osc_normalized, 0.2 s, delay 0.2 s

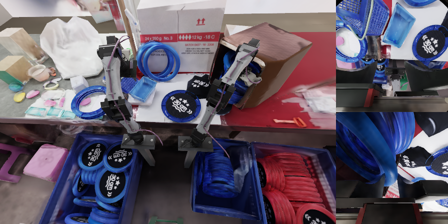R 381 -407 266, 35 -23 -91, -51 77 -39, 37. L 268 238 303, 47 2 -88, 3 -100 -1, 87. Camera -308 -52 866, 53 6 -85, 5 -100 -4

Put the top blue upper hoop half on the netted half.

[-0.129, 0.154, 0.014, -0.021, -0.026, 0.042, 1.00, 0.000, 0.000, 0.000, 0.000, 0.000, 0.000, -1.00]
